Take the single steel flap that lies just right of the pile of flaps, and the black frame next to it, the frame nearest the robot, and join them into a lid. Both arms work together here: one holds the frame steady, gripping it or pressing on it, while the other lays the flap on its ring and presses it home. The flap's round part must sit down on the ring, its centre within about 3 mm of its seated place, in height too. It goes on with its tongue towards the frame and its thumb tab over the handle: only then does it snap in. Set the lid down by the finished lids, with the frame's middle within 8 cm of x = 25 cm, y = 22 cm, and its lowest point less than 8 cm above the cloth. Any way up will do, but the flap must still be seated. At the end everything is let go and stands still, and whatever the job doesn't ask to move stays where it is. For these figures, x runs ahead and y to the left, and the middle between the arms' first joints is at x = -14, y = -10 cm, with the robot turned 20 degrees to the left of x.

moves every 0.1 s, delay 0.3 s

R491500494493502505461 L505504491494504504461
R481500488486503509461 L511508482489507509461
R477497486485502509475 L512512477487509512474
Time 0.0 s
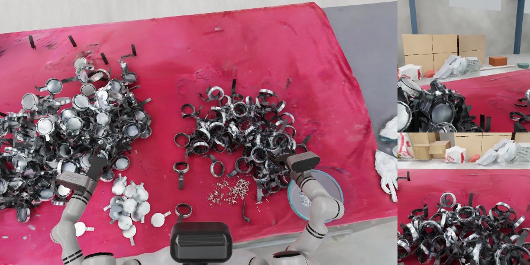C565 R580780359478560577596501526064e581765263 L419774359525525593596500474065e420765236

R477497486485503509493 L512515475486509512492
R477498486485503509500 L511516476486509512500
R477498485485502509500 L511516476486509512500
R476498484485502510500e513485517 L511515477487509512500
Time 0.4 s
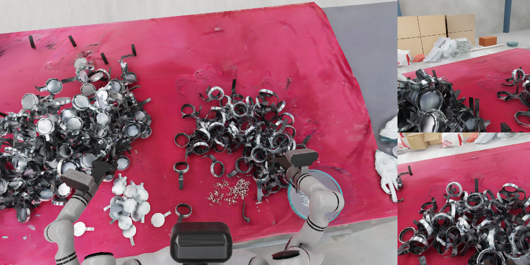C565 R572780354473570566596520518027e583763269 L424778352531542585593505464026e414762235

R476497485485503510500e515485514 L512516478487510511500
R479498484485503509500 L511517478487510511500
R478498485485503509500 L511516478487509512500
R476498485484503510500 L511516478487509511500
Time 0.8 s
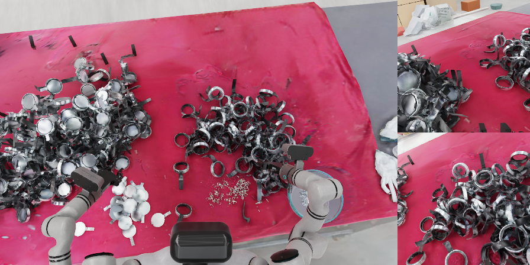C565 R562780347465579550593537506026e586758278 L429784342532563570587510451026e405757238

R476497485485502511500e508489508 L511516479487510511500
R476497484485502511500e512490504 L510516480487509511500
R479498484485504510500 L510515481487510511500
R477498485485503510500 L510516480487510511500
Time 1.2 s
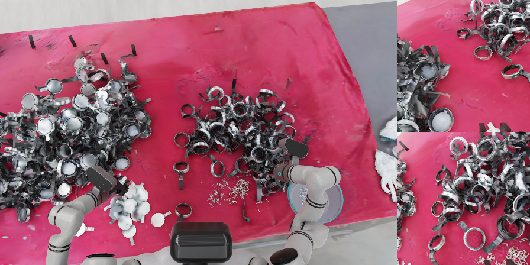C565 R551779339453583530585552489026e587754284 L435793331529582549577510437026e397751248

R475499484484502511500e502496504 L510516481487509511500
R475498484484503511500e505496500 L510517481487509511500
R478498485485504510500 L510517482488510511500
R477498485485504510500 L511517481488510511500
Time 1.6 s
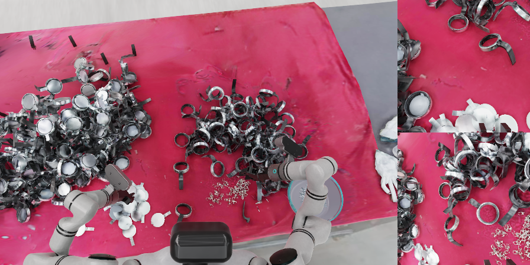C565 R543779333444581516576558473026e588752286 L439799323522593530568507427026e395748260

R475498484484503511500 L512517481487509510500
R475497484484503512500e503502495 L512517482493506506500
R475497484484503512500e507502492 L513517483e503505497
R478498487485504510500 L511518481e499506489
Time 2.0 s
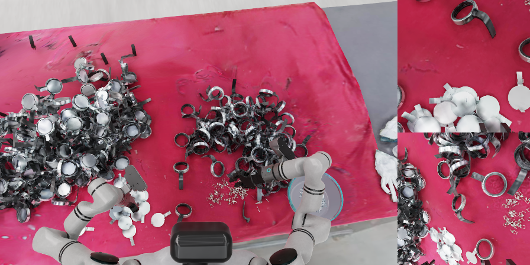C565 R534778327433574501565560454026e587752286 L443807314510599509557502418026e399747274

R479498488486504509500 L508516484
R484498491491502507500 L507512488
R487499493489503508500e506501493 L506510491
R486499494486504509500e508500493 L505509492
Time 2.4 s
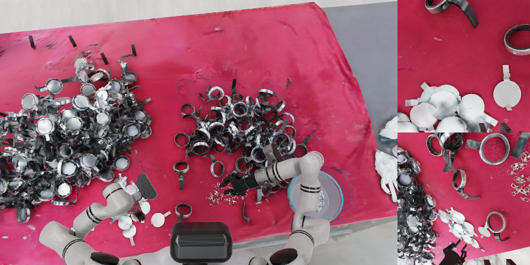C565 R523777320421560489552556435026e587753284 L448815306506600505554501416026e402750275

R494499497491503506500 L504506493
R495498498490503507500 L503504495
R494499497486504510500 L502504496
R493499497484504511500 L503505496
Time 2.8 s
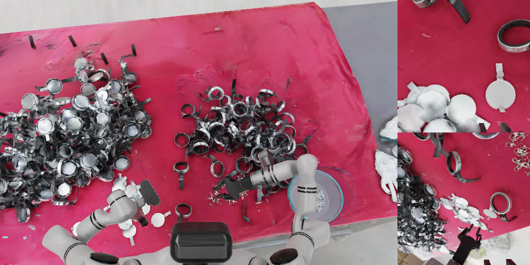C565 R519777317415551484545551426026e587754283 L450818304506600505554501416026e403752272

R493498497484504511500e500501499 L503505496
R493497497484504512500e501500499 L503505496
R495498499484504511500 L502504496
R494498499484504511500 L503504496
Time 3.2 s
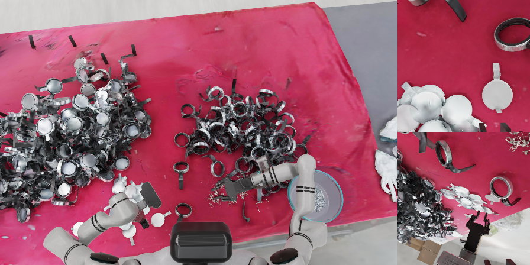C565 R516776316409535480534540415026e586756282 L451820302506600505554501416026e404753271

R493497498484504511500 L503505496
R496498498491502507500 L502503497
R498499499498500502500
hold
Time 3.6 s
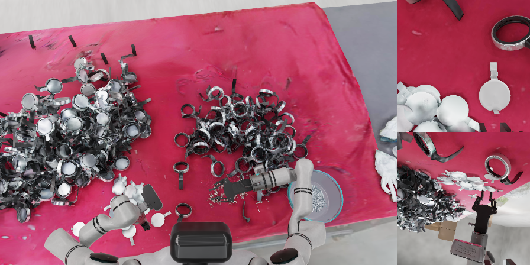C565 R514776316403515480523522405026e585756282 L452822301506600505554501416026e404754269

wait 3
L507505500
L514509500
L513514500
L509518501
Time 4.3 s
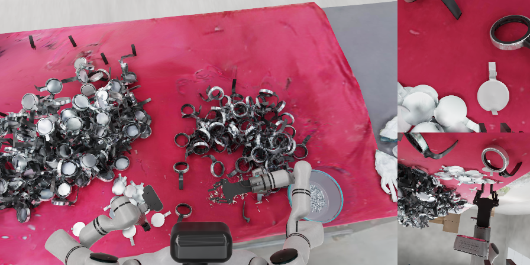C565 R513775316403511480522519404026e584757282 L452823300506600505554501416026e405755269

L504518500499499499500
L503515500
L500511500
Re506497499 L501508500
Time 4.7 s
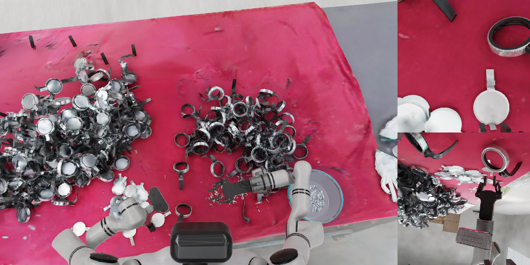C565 R513775316403511480522519404026e584757282 L456829300507600505554500416026e408757269

Re506497499 L500504500500500501474
R503501501 L500501500500500500474
R501501500 L500500500500500500486
L499500500500500500493
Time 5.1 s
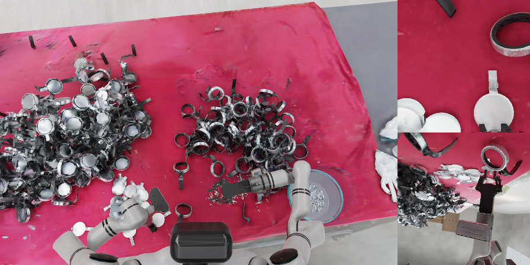C565 R513775315403511479522519404026e584757282 L457833300507600504555500416020e408758267

L499500500500500500493
L499500501500500500493
R497500500499501501500 L500495501503502493493
R494499500498501502500 L501490501505504486493
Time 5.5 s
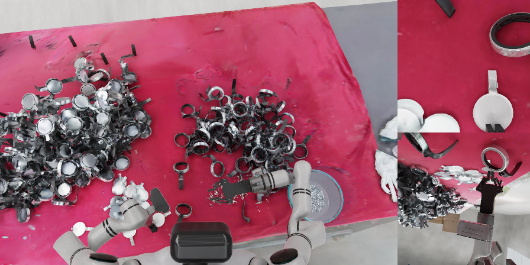C565 R513775315403511480522519404026e585757282 L457833300507600504554500416008e408758266

R492499499497500502500 L499484500505503484493
R492499499497500502500 L502479501505502484493
R492498499497501502500 L506478502505502484493
R492498499497501502500 L508479503506503483493
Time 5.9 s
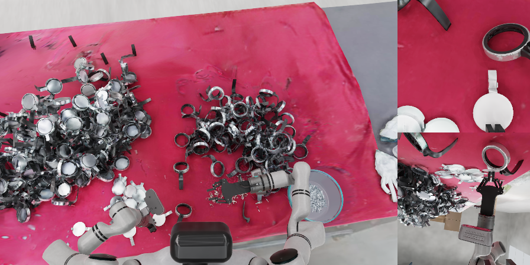C565 R512775315402509481521517404026e584757281 L458830301521597509550497413008e402755259

R492499498497500502500 L510480504506503483492
R492499498497500502500 L511481505505502484492
R492499499497501502500 L514481506505502483492
R492499499497501502500 L514482506505502483492
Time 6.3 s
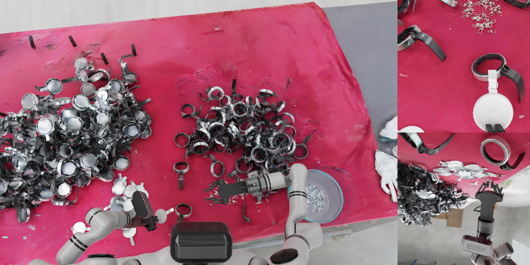C565 R509775315402506481519513403026e582759280 L463819303548586516542494409008e394748247

R492499499497500502500e500501498 L515483506504502483492
R492499499498500502500e501500498 L517482507504502483492
R494499500498501502500 L519482508505502482492
R494499499497501502500 L519483507505503482492
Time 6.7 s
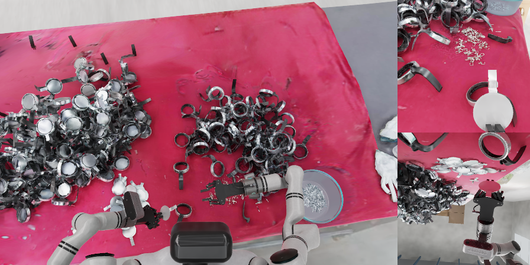C565 R505774314402502482519509402026e581760279 L469812305568571520535493406008e393746241

R493499498497501502500 L520483507504503482492
R492498499497501502500 L521482508505503482492
R493498499497500502500 L522482507505504482492
R494499499498500502500 L520483506505504484492
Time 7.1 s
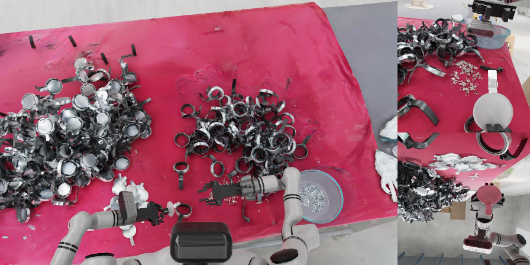C565 R503774314401499483517507402026e580760278 L476805308584550521528493404008e398751241

R495499499 L514488505503502489492
R496499499499500502500 L511490504502501491492
R496499499 L511491504503502491492
R496499499498500501500 L511491503503502492492
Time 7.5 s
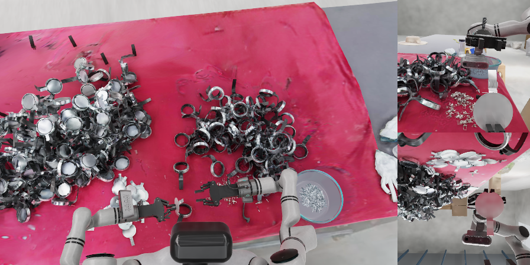C565 R501774314401497484516504401026e579761278 L482800310593531520522495403008e403757244

R497499499 L509492503502502493492
R498499499 L506493503502501494492
R497499499499500501500 L506493502503501493492
R496499499e504499499 L506493501503502491492
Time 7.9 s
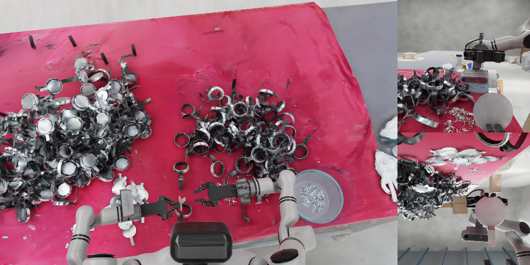C565 R500774314401495484516502401026e578762277 L487797311597519518519497402008e408760248

R495500500498501501500e504499499 L507493502503503490492
R498499501 L506493502503502492492
L504495501501501496492
L501498501
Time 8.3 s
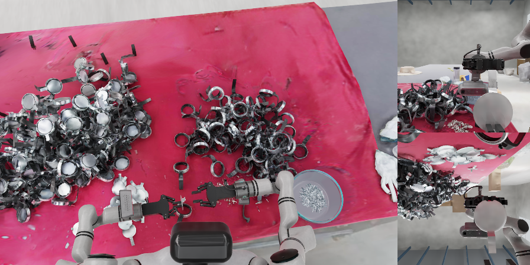C565 R499774313401494485515501401026e578762277 L488795312598509517517499401008e410762252

hold
hold
hold
hold
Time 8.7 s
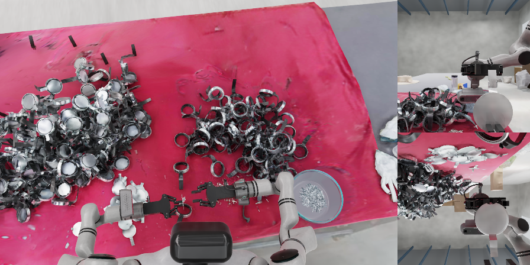C565 R498774314401493486514501401026e579762276 L489794312599504515515499401008e412763255

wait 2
R496504499500499502500
R493508498500499503500
R488505497500499503500
R488502497500499503500
R491501498
R493500498
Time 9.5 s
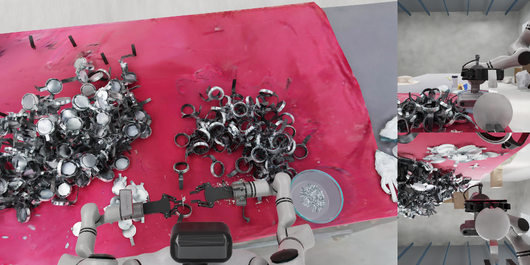C565 R496775313402490485515501401026e577762278 L489794312599504515516500401008e412763255

R493500498500500501500
R493500498500500502500
R493501498
R493500499501499502500e500498505
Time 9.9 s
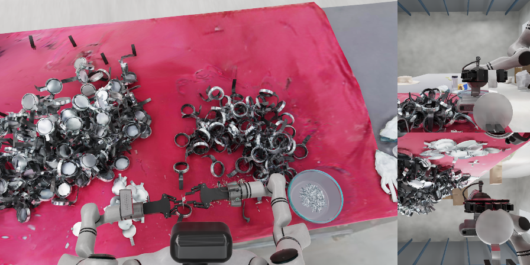C565 R493775313402488485515501401026e574763278 L489794312599504515516500401008e412763255

R493499499501499503500e499497507
R498499501500500502474
R500500500500500500474
R500500499500500500486
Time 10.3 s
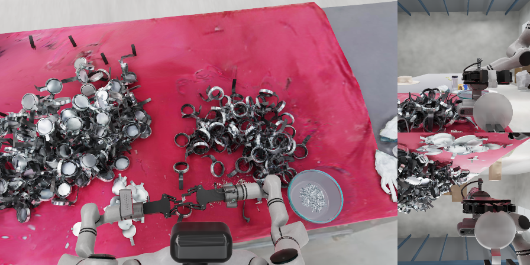C565 R490775311403485484516502401026e573763279 L489794312599504515516500401008e412763255

R500500499500500500490
R500500499500500500490
R500500499500500500490
hold
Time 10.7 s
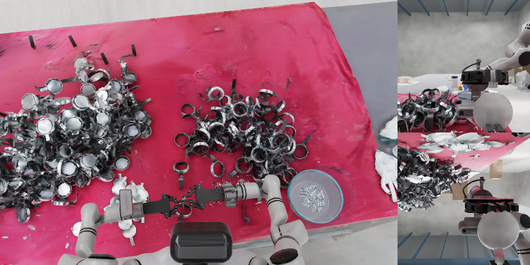C565 R489775312403484485515502401011e573763279 L489794312599503515515500401008e412763255

hold
hold
hold
L500500500500500500519
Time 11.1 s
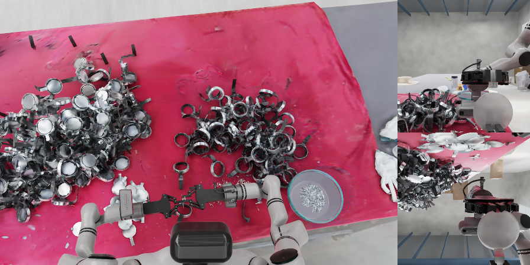C565 R489775312403484485515502401011e573763279 L489794312599503515515500401008e412763255

L500500500500500500519
L500500500500500500514
hold
hold
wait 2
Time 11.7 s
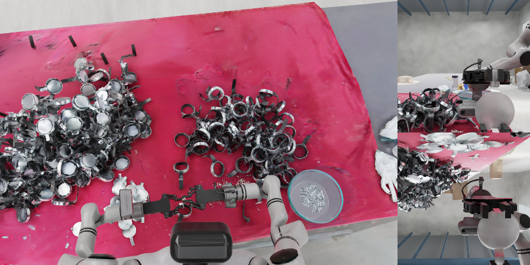C565 R489775312403484484515502401011e573763279 L489794312599504516516500401025e412763256

L493499498500500499515
L485499497500500499515
R508503502502498495490 L484504498494500506509
R517505503503497490490 L488507498489499513500
R522508505504497489490 L490511494488498516500
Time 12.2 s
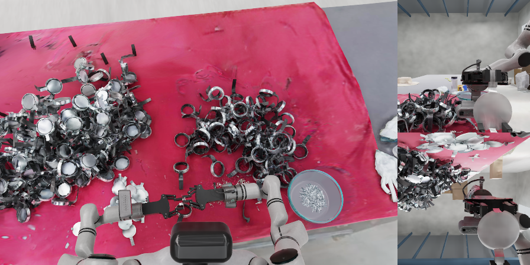C565 R489775312403484484515502401011e573762279 L487794312599503515515500401034e411762255

R521511504504497489490 L490513492488497515500
R520511503503496488490 L491513492488497515500
R519511503504496488490 L492513491488497515500
R519513503504496488490 L493512490489496516500
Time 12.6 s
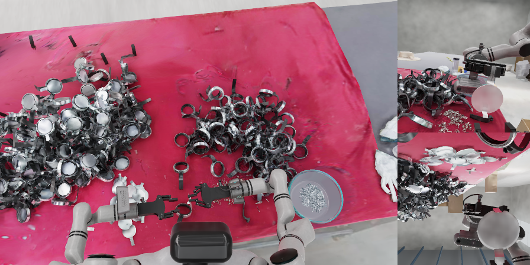C565 R495777313402496480520504402011e578760281 L484796310597521515518486403039e405758250

R518514503503496488490 L494512490488495516500
R517515503504496489490 L495511491489495515500
R516515503504496489490 L495511491490495515500
R516516503503496488490 L496510490491494515500
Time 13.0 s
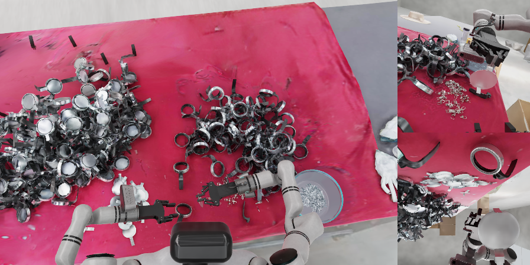C565 R504783314405516474527505404011e584754285 L482800306588546514530470410039e397751245

R515517504503496488490 L497510491491494516500
R512515504504497489490 L498510491492494516500
R511514504504497489490 L499508492493494515500
R508510502504496488490 L499508491493494515500
